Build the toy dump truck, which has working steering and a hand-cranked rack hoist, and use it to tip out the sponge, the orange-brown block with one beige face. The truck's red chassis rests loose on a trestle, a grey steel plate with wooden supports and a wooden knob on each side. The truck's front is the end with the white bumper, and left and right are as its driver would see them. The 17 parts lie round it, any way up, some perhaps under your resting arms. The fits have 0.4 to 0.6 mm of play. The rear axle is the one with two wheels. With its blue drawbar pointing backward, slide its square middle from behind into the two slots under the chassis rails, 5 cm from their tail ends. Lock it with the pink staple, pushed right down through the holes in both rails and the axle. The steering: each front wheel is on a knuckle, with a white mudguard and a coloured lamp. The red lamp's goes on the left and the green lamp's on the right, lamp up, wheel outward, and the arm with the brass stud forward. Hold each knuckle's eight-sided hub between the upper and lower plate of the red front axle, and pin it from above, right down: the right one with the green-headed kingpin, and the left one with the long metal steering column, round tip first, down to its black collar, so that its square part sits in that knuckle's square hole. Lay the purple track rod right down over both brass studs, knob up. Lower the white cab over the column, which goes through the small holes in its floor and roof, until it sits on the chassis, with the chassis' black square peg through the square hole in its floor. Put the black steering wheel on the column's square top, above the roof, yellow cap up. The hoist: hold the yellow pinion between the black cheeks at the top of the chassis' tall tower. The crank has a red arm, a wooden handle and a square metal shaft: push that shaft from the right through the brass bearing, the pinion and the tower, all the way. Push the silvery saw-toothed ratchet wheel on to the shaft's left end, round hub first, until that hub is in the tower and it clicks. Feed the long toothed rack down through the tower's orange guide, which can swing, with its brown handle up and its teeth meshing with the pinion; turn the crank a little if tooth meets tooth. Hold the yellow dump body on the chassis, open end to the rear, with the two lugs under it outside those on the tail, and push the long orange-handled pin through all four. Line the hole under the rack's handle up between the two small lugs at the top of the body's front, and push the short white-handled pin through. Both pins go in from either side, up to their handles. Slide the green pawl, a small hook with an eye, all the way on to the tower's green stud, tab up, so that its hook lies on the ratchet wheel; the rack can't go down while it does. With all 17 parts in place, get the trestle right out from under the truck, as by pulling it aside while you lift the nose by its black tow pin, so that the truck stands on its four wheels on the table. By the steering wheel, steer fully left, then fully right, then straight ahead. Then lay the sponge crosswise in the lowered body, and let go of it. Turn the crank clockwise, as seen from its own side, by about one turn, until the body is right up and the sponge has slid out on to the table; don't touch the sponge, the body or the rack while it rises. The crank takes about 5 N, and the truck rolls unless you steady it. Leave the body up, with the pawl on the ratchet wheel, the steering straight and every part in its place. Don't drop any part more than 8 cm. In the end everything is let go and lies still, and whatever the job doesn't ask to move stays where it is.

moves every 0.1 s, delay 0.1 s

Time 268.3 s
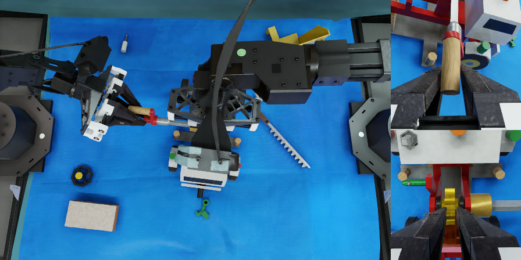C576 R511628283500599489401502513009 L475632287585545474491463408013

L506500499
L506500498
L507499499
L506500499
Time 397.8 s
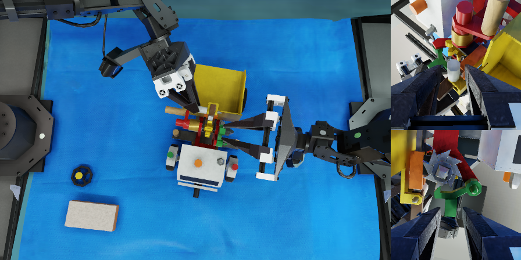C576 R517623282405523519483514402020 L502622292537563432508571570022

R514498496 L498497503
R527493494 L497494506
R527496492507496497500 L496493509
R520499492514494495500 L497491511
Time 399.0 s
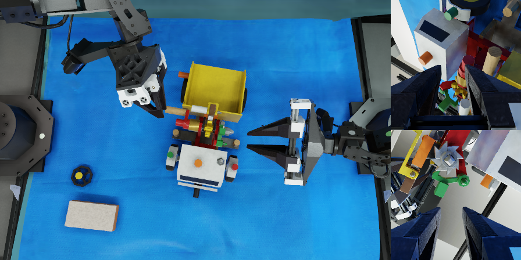C576 R528622279404527513503552415020 L484623289519579442510558581022

R503506499514495496508 L473516483511511507508
R503506498516494496508 L471517482512512507508
R502505498513494496505 L477514485510510506505
R503505498515494496505 L476514484511511506508
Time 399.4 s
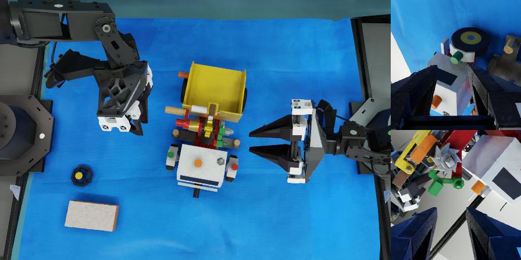C576 R529623278405528510511565425028 L474627283506587451516548586029

R504506498518492496505 L472516484513513506507
R502505499513494497500 L479514487509511505500
R502506499514494496506 L478514486510513504509
R503506499517493496506 L474516486512514505508
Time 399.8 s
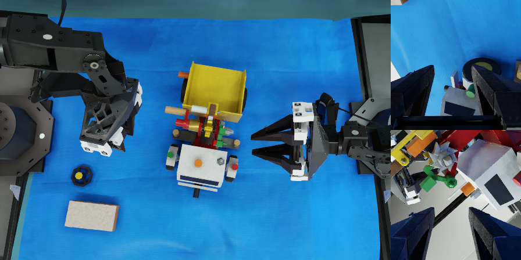C576 R530623277405530507519576438033 L466631277495592462525538589038

R504507498520491496507 L470517482514518505510
R505508498521491495505 L470517482514519505506
R504507498521491495506 L472516485514520504509
R504507498520491496500 L473516486513520504506
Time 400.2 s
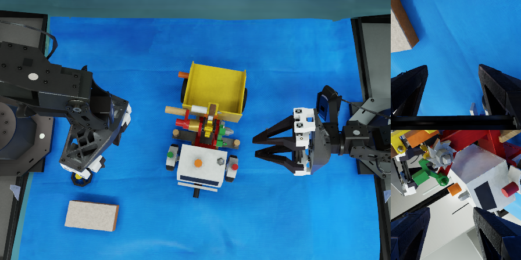C576 R531624276405532504528587460042 L456635270485596479541526587050

R504507498520491496506 L475516486513521503509
R504507497521490496500 L476516487513521502506
R504507498521490496500 L477514488513521501505
R504507498521490496500 L477514489513521502500
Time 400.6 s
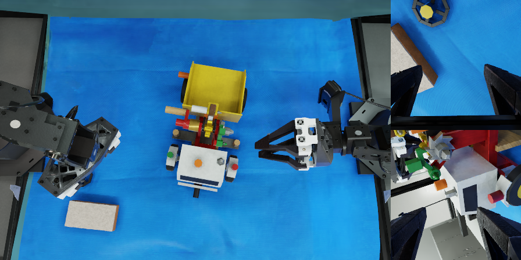C576 R532625274406535501534593486048 L447639264479598497561515578060

R504507498520490497500 L479513490512521501500
R504506498518491497500 L482512491511520501500
R503506499514493497500 L488510494508515501500
R502505500512494498500 L490510496507512501500
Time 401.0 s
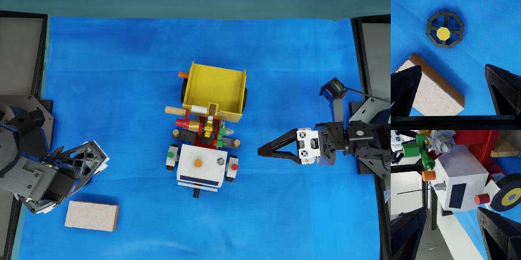C576 R534626273407537498537592511048 L440642260480597514577507563061

R502506500511495498500 L492510498506510501500
R502505500511495498500 L492511498506510501500
R502505499510495498500 L493510498506509501500
R501504500507496498500 L495509499505507501500
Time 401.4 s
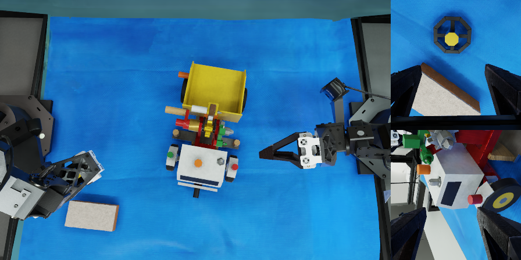C576 R534627272408539496537590524048 L437644258483596520584503555061

R501505499510495498500 L496511501504505501500
R502506500513494498500 L497513504503503502500
R503506499514493498500 L498513504503501502500
R502505499509496498500 L499511503503501502500
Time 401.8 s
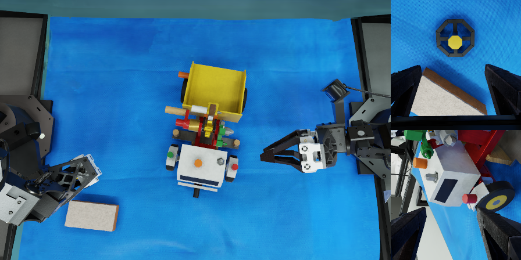C576 R535628271409540495536586537048 L436646257485596522586502552061

R501503500504498499500 L499508503503501502500
R500503500 L499507503503502502500
R500504500 L499506503503502502500
R499503500 L500506502502502502500
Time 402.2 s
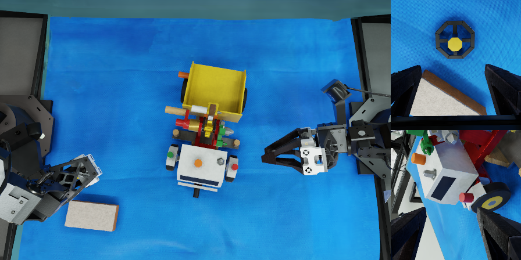C576 R535628271409540494535584542048 L436647258485596523585501552061

R500503500 L499506502502502502500
R500503500 L499505502
R500503500 L500503501
R499502500
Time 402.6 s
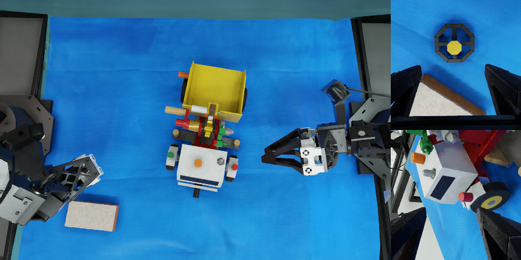C576 R536628271409541494535584542048 L436648258484596524586502552061

hold
hold
hold
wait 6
L498508502500500500466
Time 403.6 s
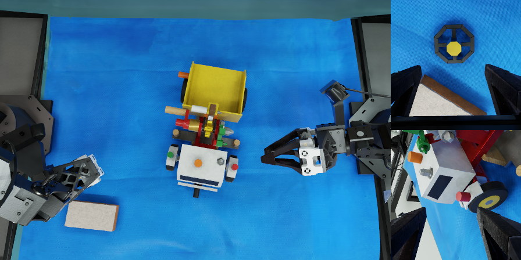C576 R535629271409542494535583542048 L436648258483596525586502551061

L497515504500499500466
L498517504500499500479
L499512504
L499510503
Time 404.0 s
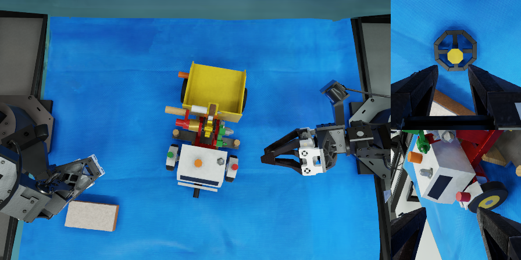C576 R535629271409542494535583542048 L435653259483595525586502550028

L500509503
L500509503
L499509504
L500508503
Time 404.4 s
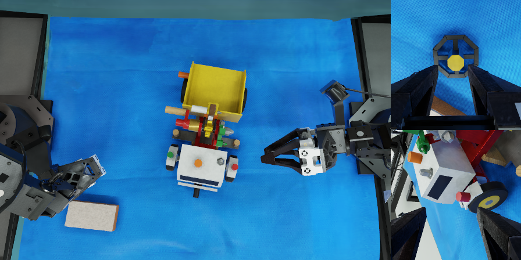C576 R535629271409542494535583542048 L435656259484595525587502550028

L500508504
L500508504
L500505503
L500502503
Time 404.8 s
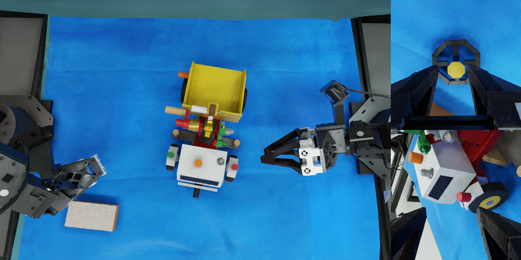C576 R535629271409541494535583542048 L434659260484595525587502549028

L501501503
L501501503
L501501503
L501500502
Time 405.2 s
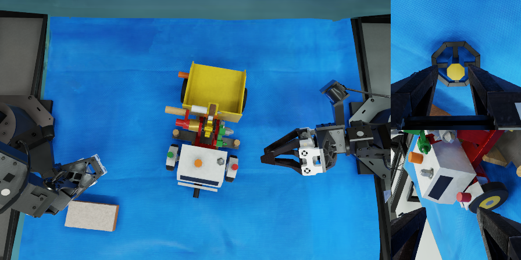C576 R535629271409541494535583542048 L434659260484596525587502550028

hold
hold
hold
L500500500500500500471
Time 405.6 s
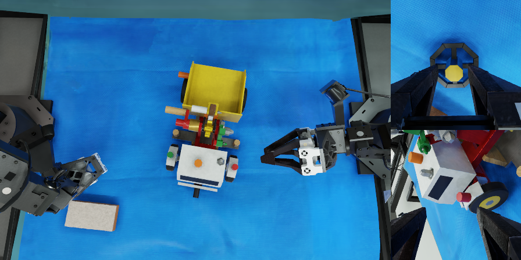C576 R535629271409541494535583542048 L434659261483595525586502551028

L500500500500500500471
L500500500500500500485
L500500500500500500486
L500500500500500500486
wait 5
L503482500499500499490
L505464501498500498490
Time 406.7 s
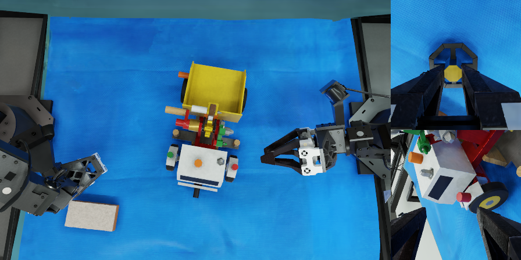C576 R535629271409541494535583542048 L434659261483595525586502551015

L525454501496504496490
L543454500495507495490
L548462501496508495490
L545469502498508496490
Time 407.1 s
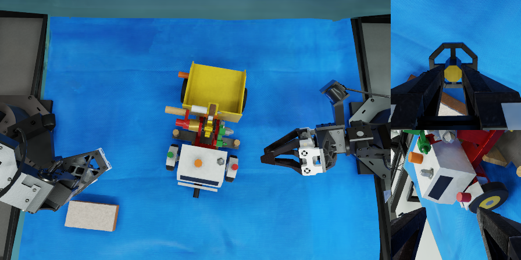C576 R535629271409541494535583542048 L442645262487597522589501546015

L541474501499508498490
L529482501500506499490
L530483501500507499490
L535482501500509500490
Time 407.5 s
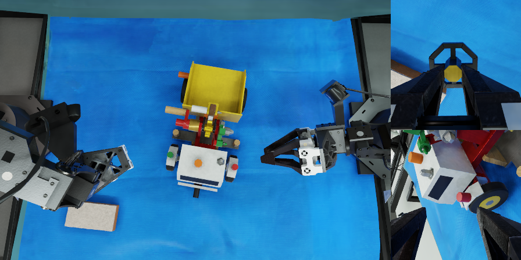C576 R535629271409541494535583542048 L454638262490597522592500539015

L541480502500509500490
L531484501500506499490
L531484501500507499490
L536482501500510499490
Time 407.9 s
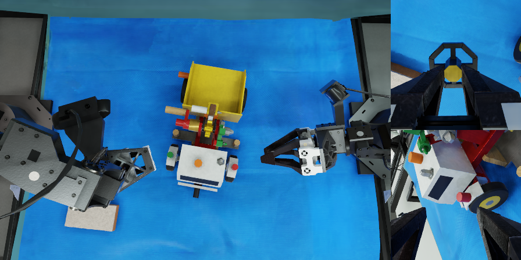C576 R535629271409541494535583542048 L465633263491597523595502530015

L542479502501511499490
L531484502501507499490
L531483502500508498490
L536481502500510498490
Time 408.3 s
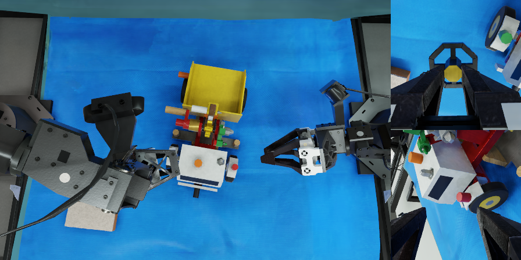C576 R535629271409541494535583542048 L476629263492596525598503519015

L541478503501511498490
L531482503501507498490
L531482503500507497490
L536481502500510497490
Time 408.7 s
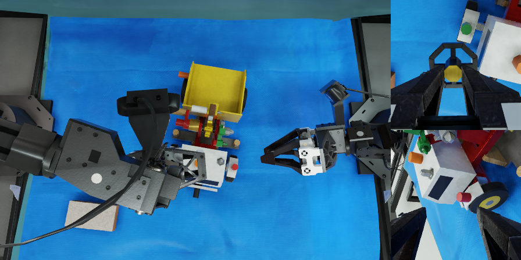C576 R535629271409541494535583542048 L487625264495596527600503508015

L541480504501511497490
L543481504501511497490
L541482504501510497490
L537483504501509496490
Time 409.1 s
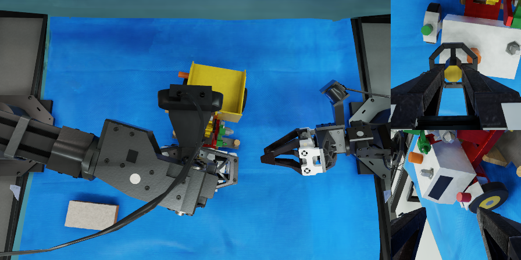C576 R535629271409541494535583542048 L500622265499596528600503495015

L529485503501507496490
L523488502501506497490
L520490502500506497490
L517491503500505497490
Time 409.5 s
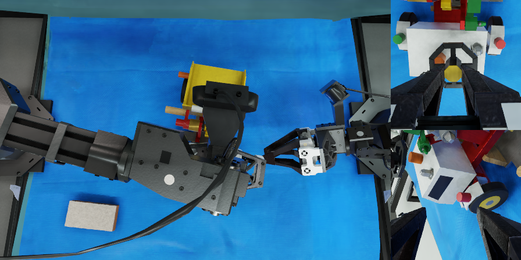C576 R535629271409541494535583542048 L509621265501596529599503486015

L515491502500504496490
L513491502500503496490
L512490502501503496490
L508492502500502497490
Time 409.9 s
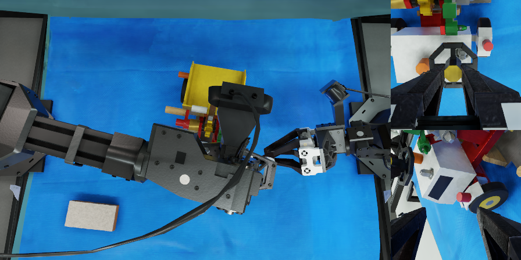C576 R535629271409541494535583542048 L513622266503596529598503482015

L505494502500501497490
L504494502500501497490
L503493501500501497490
L502492501
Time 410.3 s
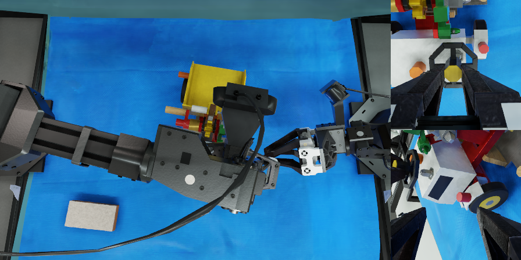C576 R535629271409541494535583542048 L515624266503596529598502481015

L502491501
L502491501
L501490501500501497490
L501489501500501497490
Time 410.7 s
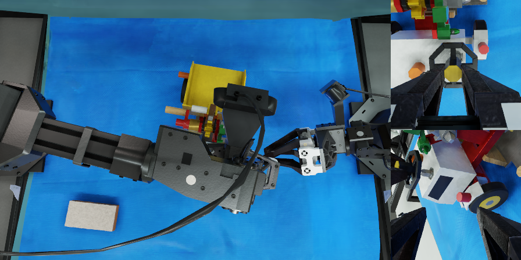C576 R535629271409541494535583542048 L515624266503596529598503481015

L501489501
L500490501
L501490500
L500492499
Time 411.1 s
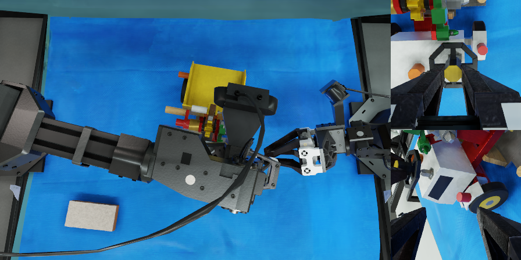C576 R535629271409541494535583542048 L515623266504595530598502481015

L500494500
L501496500
hold
hold
